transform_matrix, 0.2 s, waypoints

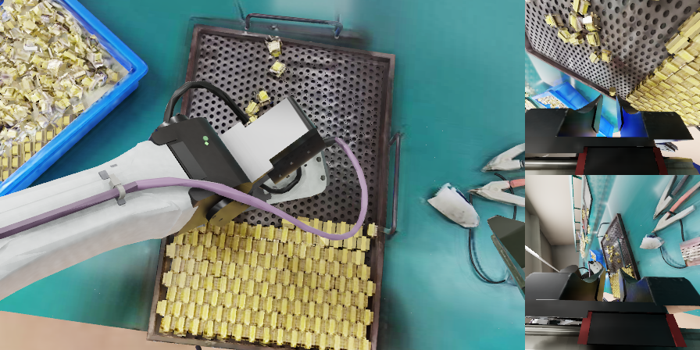R 347 -187 158, 76 51 -41, -18 -44 -88, 26. L 328 139 52, 33 11 -94, -80 -50 -34, 28. Camera 154 8 751, 28 9 -96, 31 -95 0
right matrix: 0.627 -0.179 0.758 0.347 -0.739 -0.445 0.506 -0.187 0.247 -0.878 -0.411 0.158; gripper: 0.026
left matrix: 0.505 -0.798 0.330 0.328 -0.860 -0.499 0.109 0.139 0.078 -0.339 -0.938 0.052; gripper: 0.028

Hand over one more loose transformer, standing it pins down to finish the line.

right matrix: 0.627 -0.180 0.758 0.347 -0.739 -0.445 0.506 -0.187 0.247 -0.877 -0.412 0.158
left matrix: 0.517 -0.793 0.323 0.329 -0.853 -0.508 0.118 0.143 0.071 -0.336 -0.939 0.047; gripper: 0.029
